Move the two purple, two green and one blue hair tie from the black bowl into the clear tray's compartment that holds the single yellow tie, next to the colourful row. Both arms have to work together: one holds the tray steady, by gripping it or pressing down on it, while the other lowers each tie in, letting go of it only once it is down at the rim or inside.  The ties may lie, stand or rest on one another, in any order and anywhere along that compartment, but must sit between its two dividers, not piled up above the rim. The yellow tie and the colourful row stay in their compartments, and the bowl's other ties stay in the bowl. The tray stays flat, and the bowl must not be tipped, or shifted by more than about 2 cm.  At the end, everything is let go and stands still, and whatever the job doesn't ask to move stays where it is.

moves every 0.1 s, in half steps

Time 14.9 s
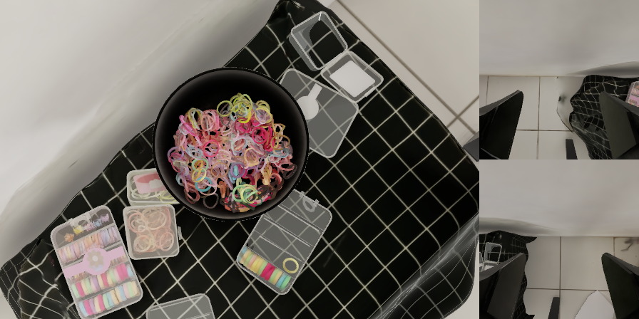C581 R568618361441556558571502570087 L406618210441555560572502569087

R488508474507492498460 L523508516497500497460
R475518448514486496460 L543516533494502495460
R477514450514486496460 L543516530495502493463
R479498454523488501460 L548522524492496491486
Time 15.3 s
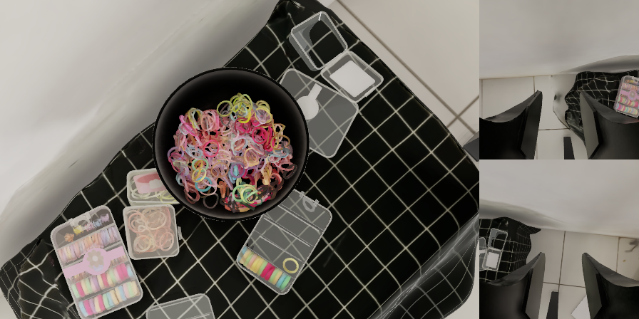C581 R564623352438558553564498577033 L412619216446557562576502565039

R478494461527488502460 L551526524490490490492
R470506449528484500476 L564530535489492488500
R478496467524490502500 L544526518490490490500
R482492478526494503500 L537530515488486490500
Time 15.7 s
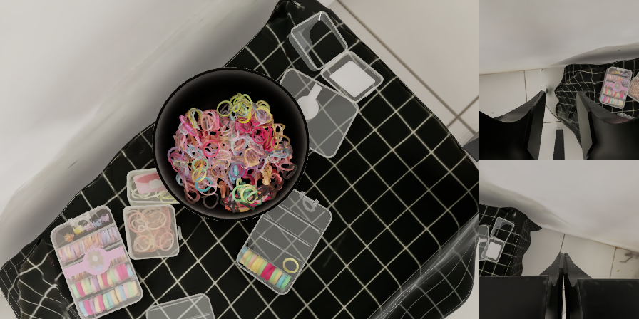C581 R560627342433555550553489584000 L422622222450561561578501562035

R481494479527494504500 L540534520485486487500
R474502466529488503500 L558538537483492486500
R481492476525492505500 L539526522488490490500
R483488483526494506500 L535516521489488491500
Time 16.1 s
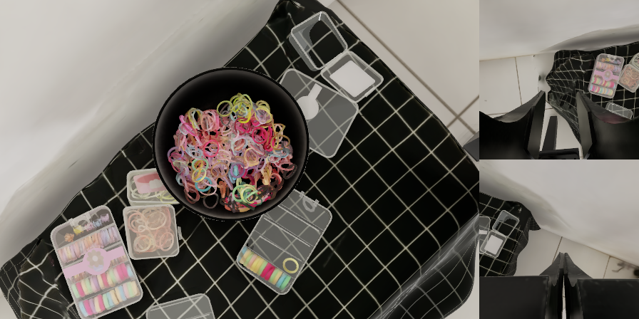C581 R557630335430553547543479588000 L431629228456570556579502561035

R481490482526492506500 L539510525491488492500
R477500468527486504500 L556516539488494490500
R482492480523492506500 L542516527489492491500
R483490483525494508500 L538518523489490491500
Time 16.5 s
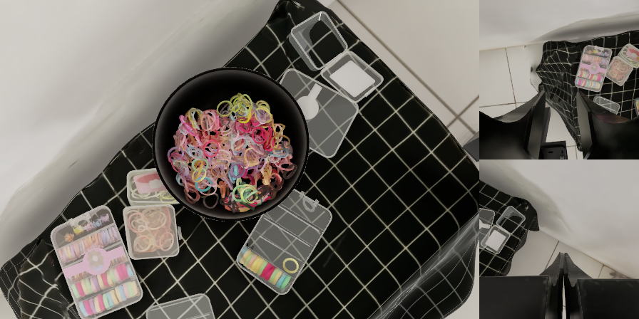C581 R553634328426551544533470589000 L439633235461576551580501560035

R480490483528492507500 L541518526488490490500
R477498471529486506500 L556522539487494487500
R483492483522490508500 L542518527489494491500
R483490486522492508500 L542520524488494490500
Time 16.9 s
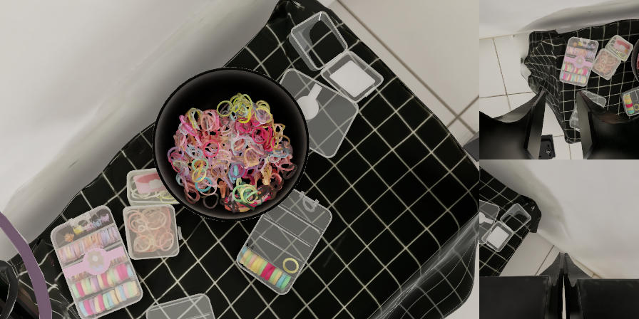C581 R551637322423548541523460589000 L448637241466582546581500559035

R480490481524490509500 L545520527486496489500
R474496468526484506500 L558526537485498487500
R481494479521488507500 L546524525485498490500
R480492483519490508500 L551526524485498487500
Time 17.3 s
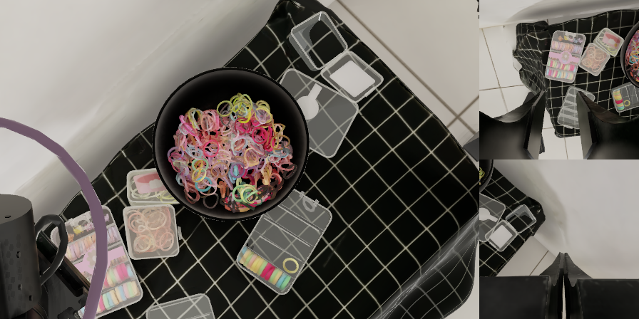C581 R548640317419546538513451586000 L455642247470586541581500559035

R478494479522488508500 L555526527486498486500
R474502466523482506500 L568532538484500482500
R481496476519488505500 L556530523484502484500
R478496479519490505500 L556532523484502484500
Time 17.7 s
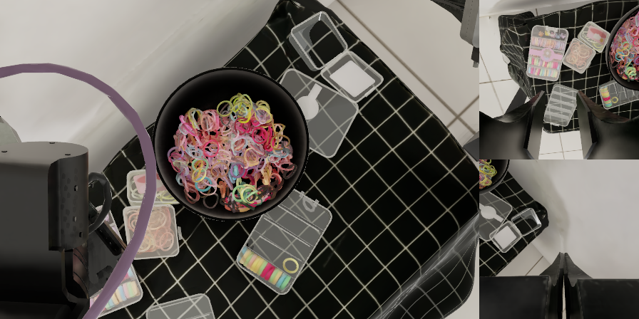C581 R546642312416543533503444583000 L462647254476590536582499558035

R475500477520488504500 L561530524483502483500
R472510464524482502500 L572536536481502482500
R478506474519486502500 L559534523483502486500
R476504475519486505500 L557538519481500485500
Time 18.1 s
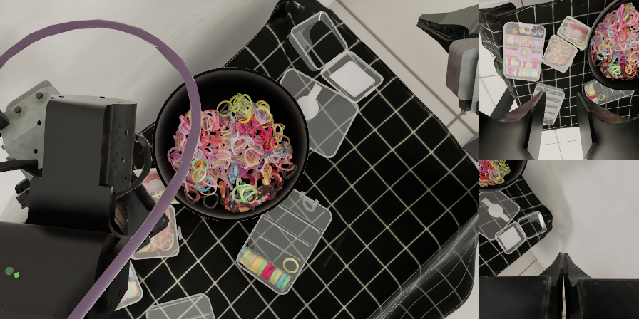C581 R543646306414543528493436577000 L471653261483593531583497556035

R476502472519486505500 L560536518481500485500
R472508461523480503500 L570540532483502483500
R477504471517486504500 L558536517483502486500
R476504472517486504500 L558540514482502488500
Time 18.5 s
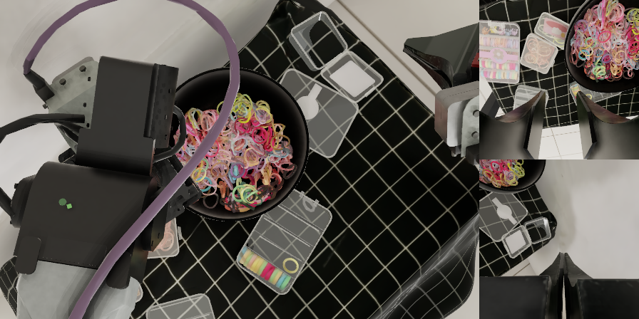C581 R540649301413543523483430569000 L479659267489596527583495555035

R474504468519484505500 L558540517482502488500
R471510460523480503500 L568548528483502486500
R476504470517486504500 L555542512482502488500
R472508464520482504500 L553546508482500490500
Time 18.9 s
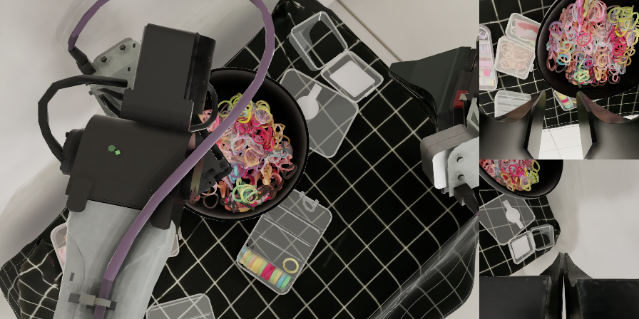C581 R537654295412545518473424559000 L486665273494597523584493554035

R469514453523476503500 L554544513484500492500
R473510457519478505500 L548538511485500493500
R470516449522474502500 L543542502487500494500
R464520439522470502500 L535540492487498497500
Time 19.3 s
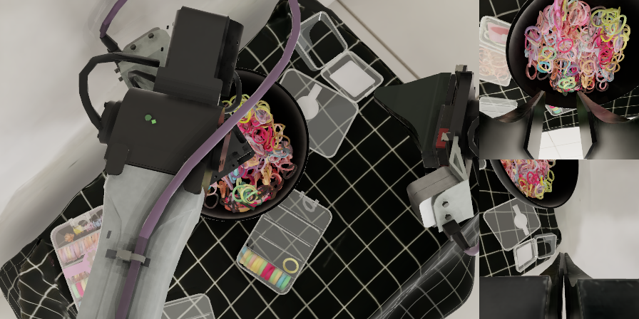C581 R534659289412546513465419546000 L492670277496598521584492553035

R468514445517474504500 L526528493490498497500
R467524439519472502500 L522524495491498498500
R464524434519468502500 L517516496491498498500
R465522435517470501500 L514510496494498498500
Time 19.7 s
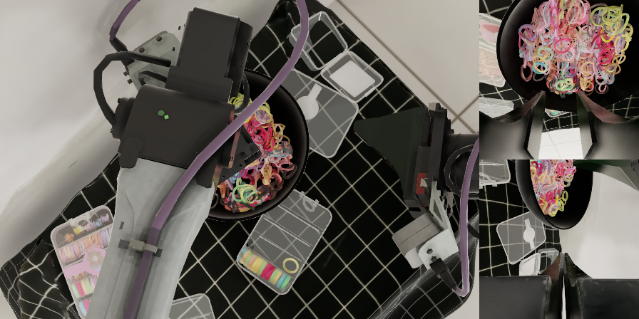C581 R530665282413548507456415530000 L493673277496598519584493554035

R465526432516470500500 L512508495494500498500
R465526427514470501500 L512510492494500498500
R460528423514470501500 L512510489494500498500
R460522423510472503500 L512510492494500498500
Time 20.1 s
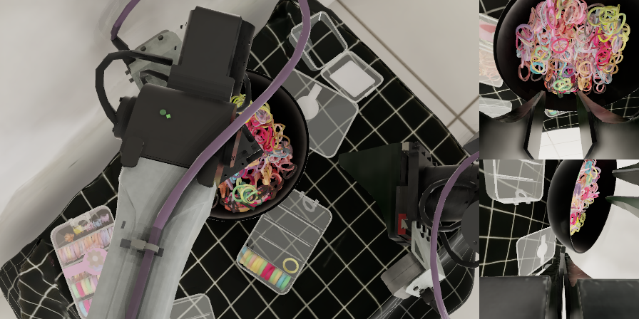C581 R527676274416554503447416513000 L494673277497598519584492554035

R458504429504478508500 L508508494494500498500
R461494434498482512500 L502506494
R465494442497486510500 L498500493
R471494450497488510500 L498496493
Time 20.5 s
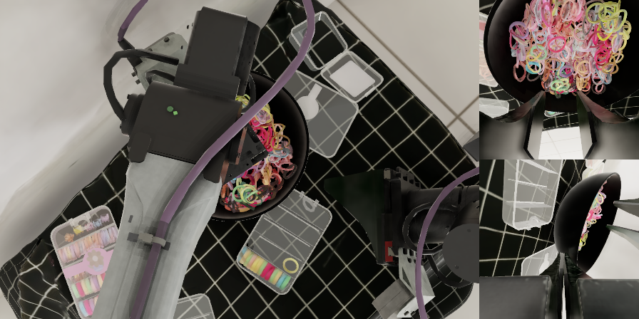C581 R524680268416554499446416505000 L495674276498599517584493554035

R473492457495490509500 L497496495
R476492460495492509500 L497496497
R477492462494494508500 L498496499
R478492461494496508500 L497496500
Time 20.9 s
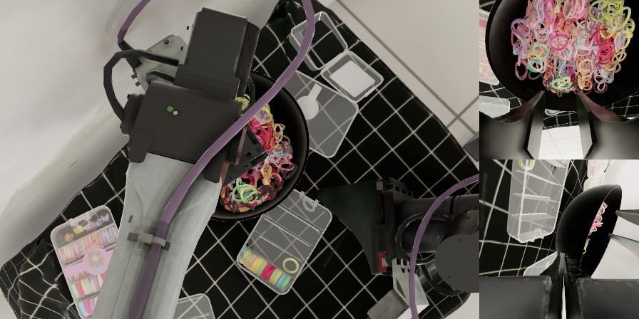C581 R523682266416554497446416503000 L495674276497599516584493554035

R478494464494496508500 L497496500
R480492468494496508500 L499496502
R483490473494498508500 L499496502
R483484476494498508500 L499496502
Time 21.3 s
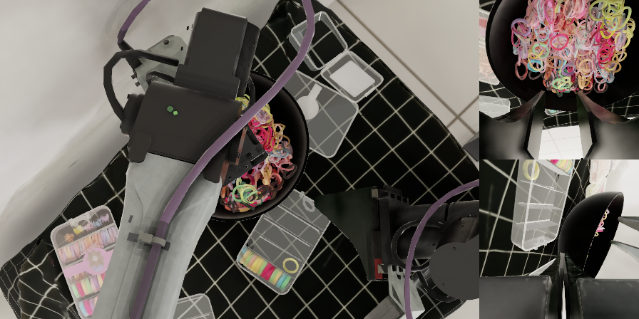C581 R522683264416554497446416503000 L495674276497599516584493554035

R485482477494498508500 L499496502
R487482479494498508500 L499496502
R487484479494498508500 L499496502
R488486483495498506500 L499496502
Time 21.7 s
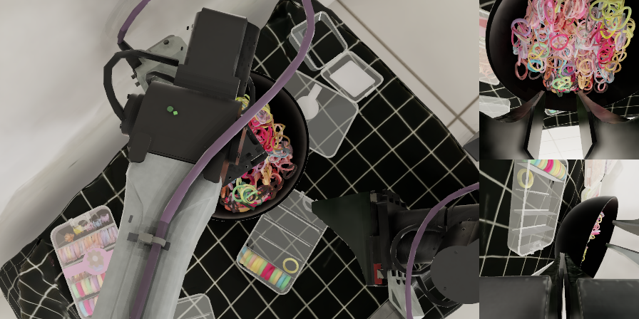C581 R521682262415552495448415504000 L495674276497599516584493554035

R492492491 L499496502
R497496497 L499496502
hold
hold
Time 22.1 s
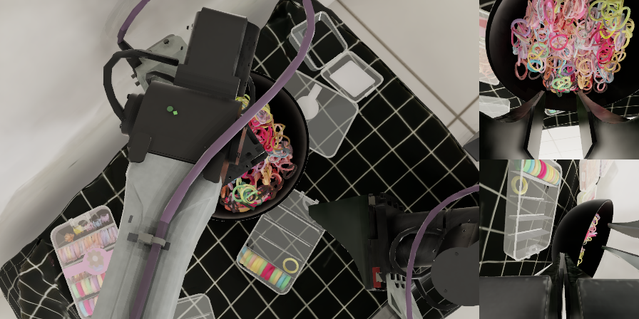C581 R520681261414551494449414505000 L495674276498599516584493554035

hold
R505510494503500497500 L505506494499500502500
R507520488505500494500 L513516487496500502500
R511530486506500492500 L517526483493500502500
R514536493510502490500 L522536477489500504500
R515540507512504489500 L519544474488500505500
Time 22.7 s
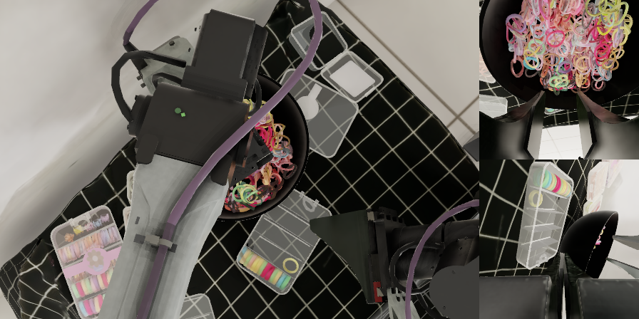C581 R521685257416553493447415501000 L497674275498599516584493554035

R514542514512506489500 L513552475485500506500
R513540521512506489500 L506558477485500506500
R515538523512508489500 L501558480485500506500
R512526520509508492500 L501556480485500506500
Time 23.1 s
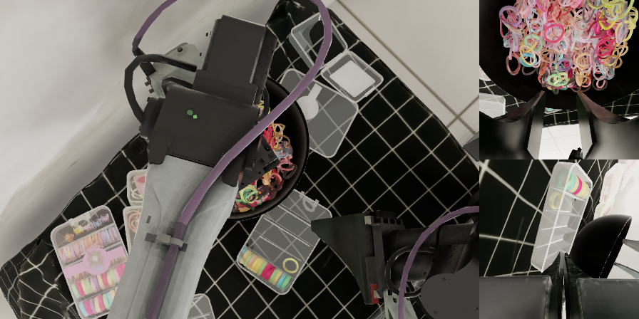C581 R522690258418557495443418498000 L498676274497599514584495554035

R512524520506508492500 L501554483486500504500
R512524520506506492500 L501552483486500504500
R513526521509506492500 L501550483486500504500
R515528523509506492500 L501552483488500505500
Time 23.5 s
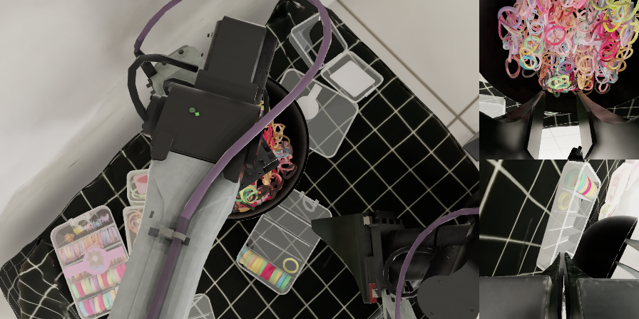C581 R522692258419558496442418496000 L498678274497599512584496554035

R515528523509506492500 L501552483488500505500
R513522521508506494500 L501550483488500505500
R513520521506506492500 L503548484488500505500
R513520521506506492500 L501546486489500504500
